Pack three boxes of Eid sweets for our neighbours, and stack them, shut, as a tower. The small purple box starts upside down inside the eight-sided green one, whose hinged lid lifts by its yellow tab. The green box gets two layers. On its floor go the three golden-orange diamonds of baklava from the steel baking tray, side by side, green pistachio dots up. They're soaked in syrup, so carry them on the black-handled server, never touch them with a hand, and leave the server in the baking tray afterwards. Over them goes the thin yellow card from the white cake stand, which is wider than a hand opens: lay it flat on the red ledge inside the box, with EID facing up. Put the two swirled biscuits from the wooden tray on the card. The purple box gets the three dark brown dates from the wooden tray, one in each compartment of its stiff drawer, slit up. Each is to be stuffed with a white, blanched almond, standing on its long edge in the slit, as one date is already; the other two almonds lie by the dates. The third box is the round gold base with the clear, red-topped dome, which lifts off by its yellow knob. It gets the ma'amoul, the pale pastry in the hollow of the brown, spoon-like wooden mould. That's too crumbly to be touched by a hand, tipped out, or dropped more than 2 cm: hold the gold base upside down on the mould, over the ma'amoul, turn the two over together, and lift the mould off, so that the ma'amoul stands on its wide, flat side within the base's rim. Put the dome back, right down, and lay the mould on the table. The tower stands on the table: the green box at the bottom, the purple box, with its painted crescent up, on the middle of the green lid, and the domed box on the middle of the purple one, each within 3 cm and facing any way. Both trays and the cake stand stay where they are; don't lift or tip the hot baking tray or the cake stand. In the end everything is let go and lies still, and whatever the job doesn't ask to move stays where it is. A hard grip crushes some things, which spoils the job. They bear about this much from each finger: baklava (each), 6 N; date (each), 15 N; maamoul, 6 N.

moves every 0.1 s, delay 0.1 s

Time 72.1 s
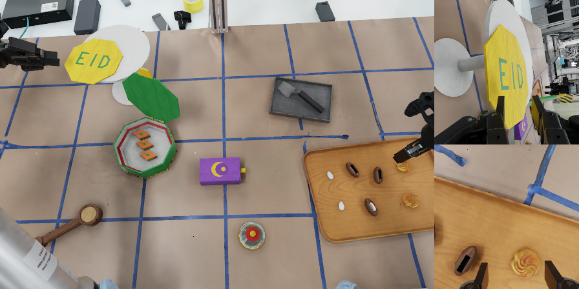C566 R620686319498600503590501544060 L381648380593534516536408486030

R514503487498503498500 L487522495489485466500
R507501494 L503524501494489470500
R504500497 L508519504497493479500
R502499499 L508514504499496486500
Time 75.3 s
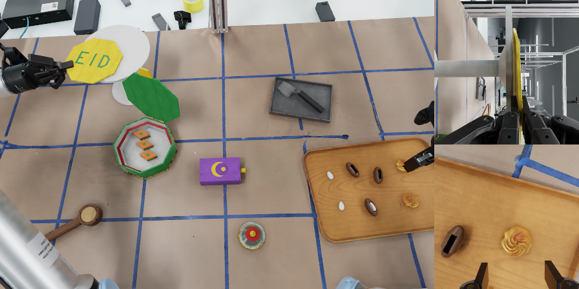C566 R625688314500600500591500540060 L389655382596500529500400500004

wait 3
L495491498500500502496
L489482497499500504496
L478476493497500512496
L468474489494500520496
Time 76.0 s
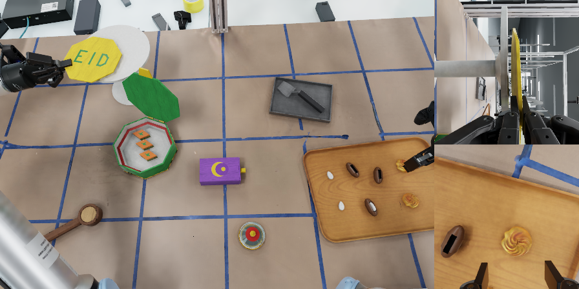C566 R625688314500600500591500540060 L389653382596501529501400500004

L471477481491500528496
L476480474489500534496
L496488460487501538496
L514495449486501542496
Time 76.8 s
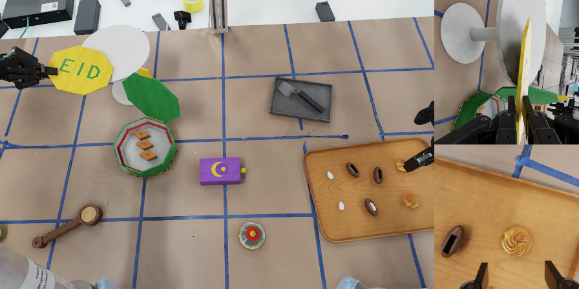C566 R625688314500600500591500540060 L388646365582554521552416515011

L555522425494504503489
L556526425496504490487
L557530427498504479486
L557531429500504471486
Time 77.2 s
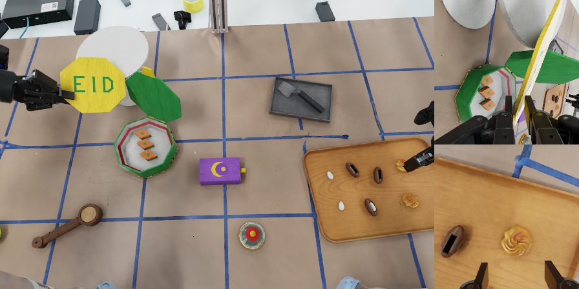C566 R625688314500600500591500540060 L403651345579559514557420518014

L553537445501503473487
L550542460501502477488
L543544479501501484490
L537546492500500490491
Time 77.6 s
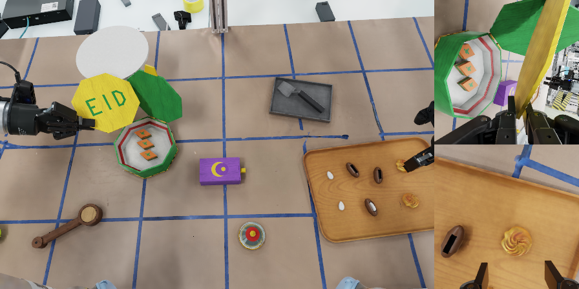C566 R625688314500600500591500540060 L414658333589543512541410516010

L527535498500500495491
L517525500500500497490
L510515500
L505509500
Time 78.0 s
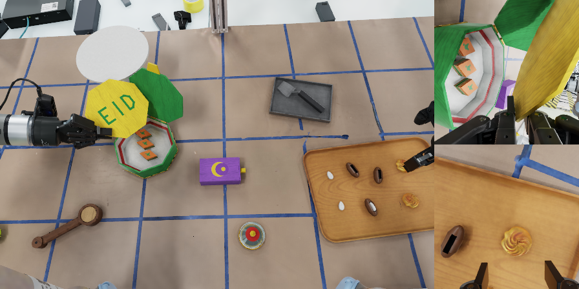C566 R625688314500600500591500540060 L421667332592537513535408516011

L503505500
L501504499
L501503499
L501503499
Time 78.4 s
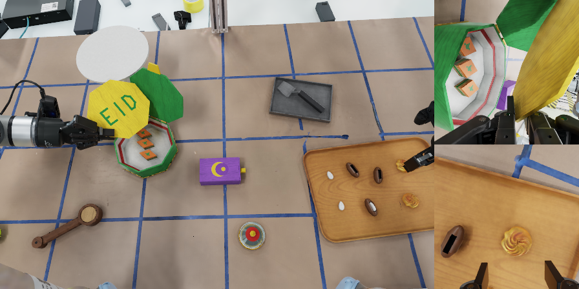C566 R625688314500600500591500540060 L422668332592537513535408515011

L501502499
L500501498505503500490
L500500498511505501490
L500499497517507501490
L499498497522509502490
L499497496524510502490
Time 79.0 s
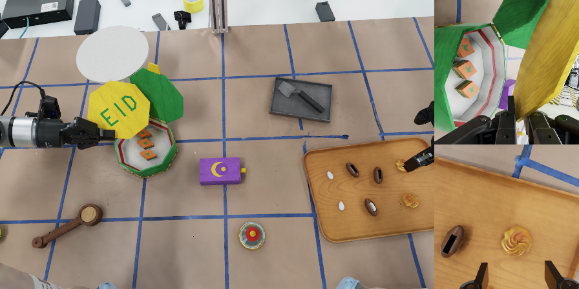C566 R625688314500600500591500540060 L422668331592536512536407507010

L498496496525510502492
L497495491521511501493
L496493487516512501494
L495492479504513501495
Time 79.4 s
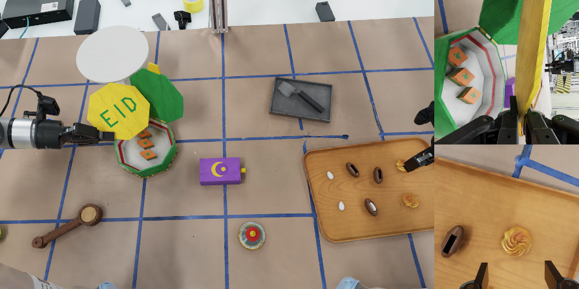C566 R625688314500600500591500540060 L422668330593535511536408486005

L493492473494514501500
L495493471486514502500
L497495471481514502496
L502498476478514502496
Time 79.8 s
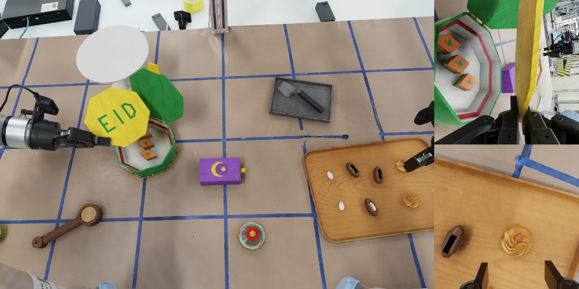C566 R625688314500600500591500540060 L421666324593536500536408484004

L507501480477514502496
L512505486476513502496
L516507491476513502496
L519509495476513502496
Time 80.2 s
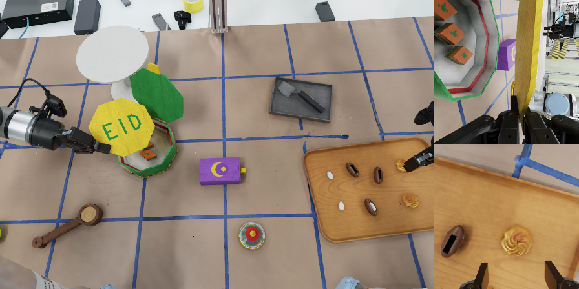C566 R625688314500600500591500540060 L422666319592536483536407497004

L521510497476513502496
L516508498482510501496
L511506499487507501496
L506504499493504501496
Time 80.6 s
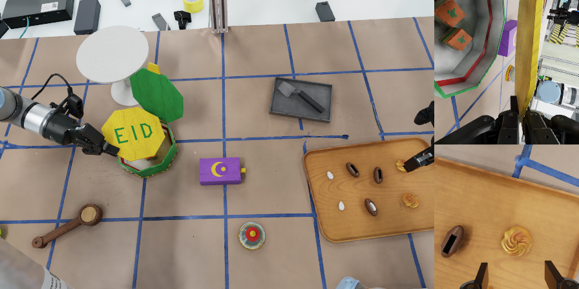C566 R625688314500600500591500540060 L427668318589533467538408511004

L503502500496502500496
hold
hold
hold
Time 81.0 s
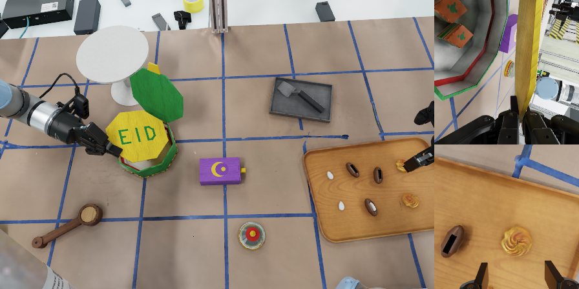C566 R625688314500600500591500540060 L428669318588531464538409514004

hold
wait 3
L501507500498500502496
L503514501496500503496
L504520501494500504496
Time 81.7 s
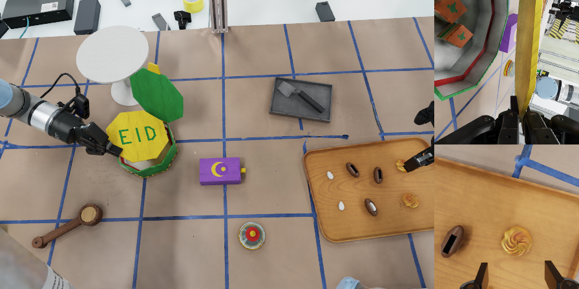C566 R625688314500600500591500540060 L428669318588531463538409515004

L506523501493500504496
L507521502495500503496
L507518502496500502496
L506512501
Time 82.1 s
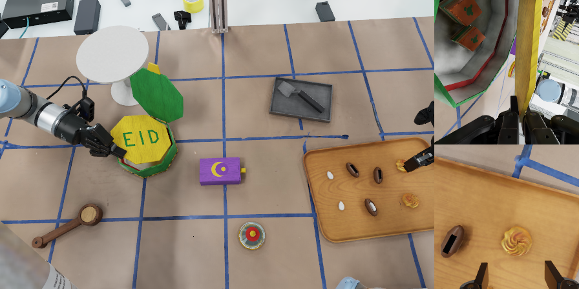C566 R625688314500600500591500540060 L429674319587532462541411519004

L504508501
L504504501498500503524
L504503501498500506524
L502504500496500511524
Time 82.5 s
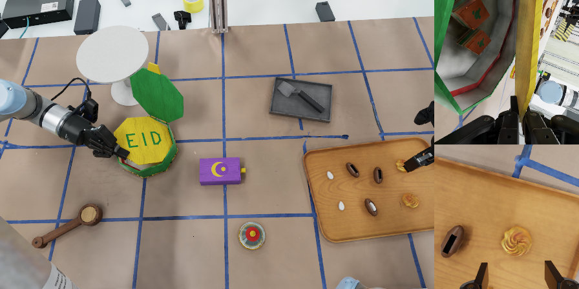C566 R625688314500600500591500540060 L430676319586532461542412521004

L501505500495500515524
L498506499494500519517
L497506498493500521500
L497506498492500522500
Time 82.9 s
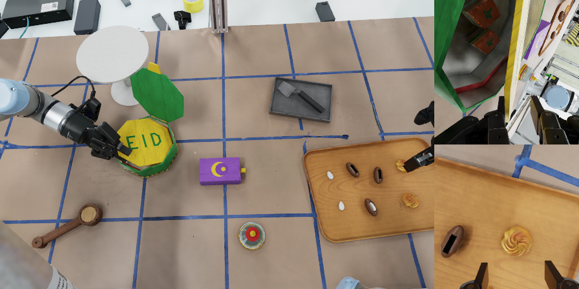C566 R625688314500600500591500540060 L430677319582540460552418524028

L496505498492500522500
L496504499492500523500
L496504499492500523500
L495502498493500520500
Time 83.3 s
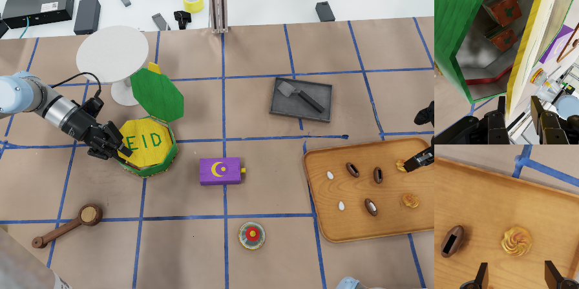C566 R625688314500600500591500540060 L429679319574551456566430529028

L494501498494500518500
L491498497496500512500
L489496497498500508500
L485491496500500504500
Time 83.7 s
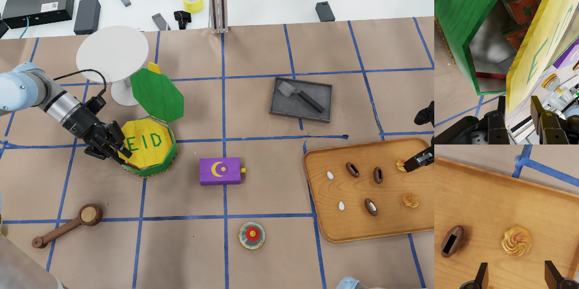C566 R625688314500600500591500540060 L428680318565559453575443532028

L482487495
L479480493
L478474492
L482478494
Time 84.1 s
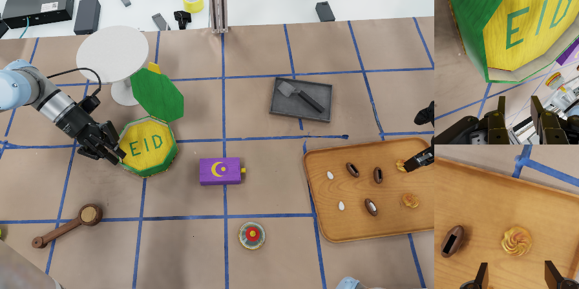C566 R625688314500600500591500540060 L424677317564561453577445532028

L488483496
L493490498
L496494499
L498497500
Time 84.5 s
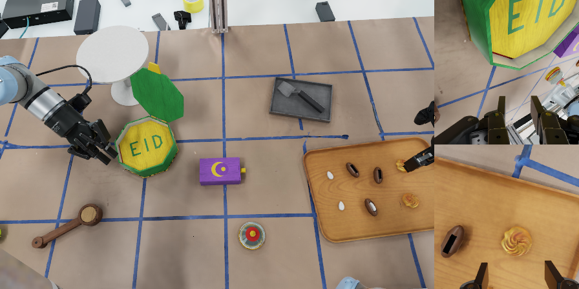C566 R625688314500600500591500540060 L421673316564561453577445532028

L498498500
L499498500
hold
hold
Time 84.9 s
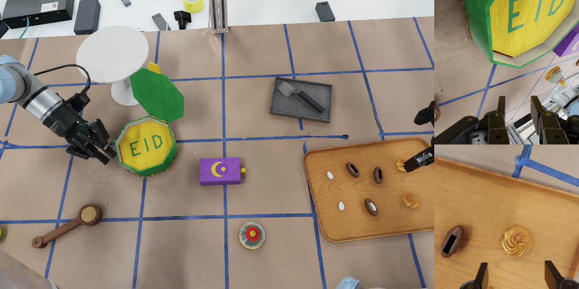C566 R625688314500600500591500540060 L421672315564561453577444532028

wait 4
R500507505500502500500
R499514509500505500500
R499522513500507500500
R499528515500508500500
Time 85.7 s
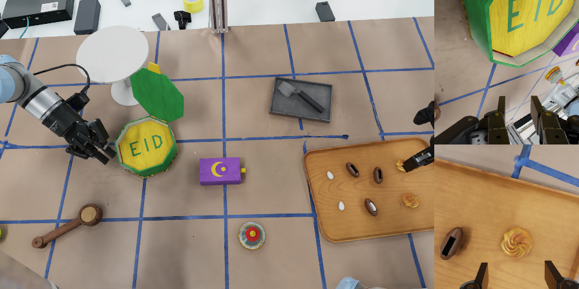C566 R625689315500600500592500539060 L420672315564561453577444532028

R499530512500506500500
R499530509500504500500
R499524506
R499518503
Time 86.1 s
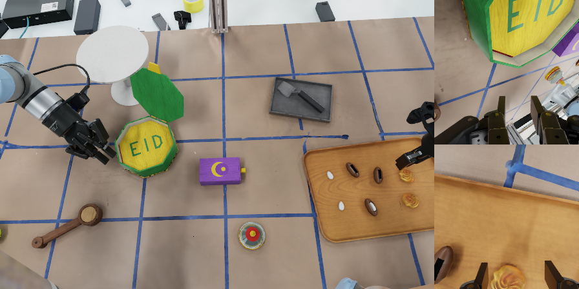C566 R625695318500600500594500534060 L420672315564561453577444532028

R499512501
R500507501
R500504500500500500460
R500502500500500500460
